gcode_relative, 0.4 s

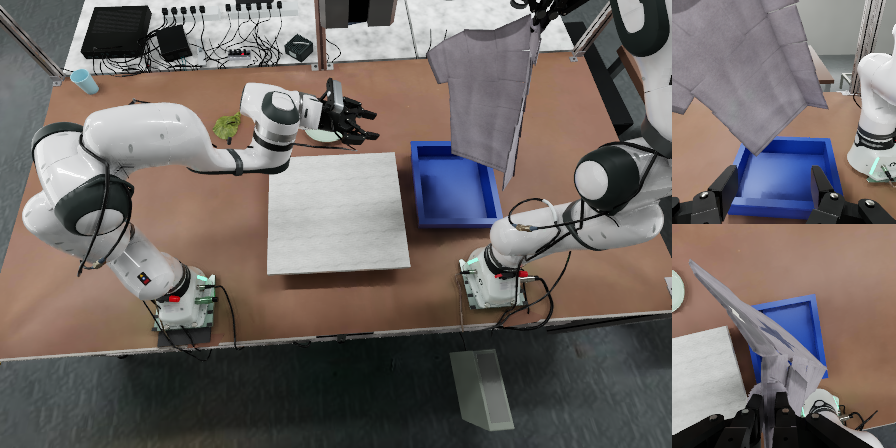R 367 -458 664, 1 0 -100, -22 -98 0, 13. L 313 -118 415, -1 -93 -37, -100 1 0, 64. Camera -286 29 1193, 38 -2 -93, -7 -100 0

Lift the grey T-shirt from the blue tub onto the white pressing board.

T1 G91 G1 X0.1 Y0.4 Z-0.4 A-0.2 B0.1 C0.0 S0.0
